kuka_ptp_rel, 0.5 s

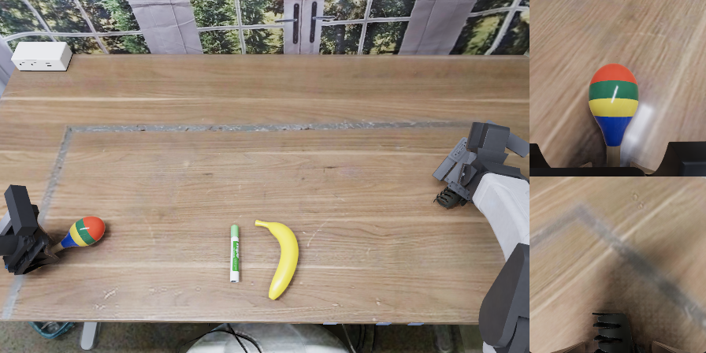R joints -17 138 109 -22 19 23, 539 -454 14, 46 -48 -75, -72 -69 0, 73. L joints 32 139 115 -69 39 95, 424 434 16, 29 -55 -78, -88 -47 0, 43. Camera 151 -4 765, 50 -1 -87, -4 -100 -1

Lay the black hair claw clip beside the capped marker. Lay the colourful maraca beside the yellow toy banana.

R: PTP_REL {A1 0.03, A2 -0.05, A3 -0.38, A4 0.37, A5 0.07, A6 -0.03}
R: GRIP(71.7)
L: PTP_REL {A1 0.02, A2 0.27, A3 0.31, A4 0.07, A5 -0.13, A6 -0.02}
L: GRIP(39.9)
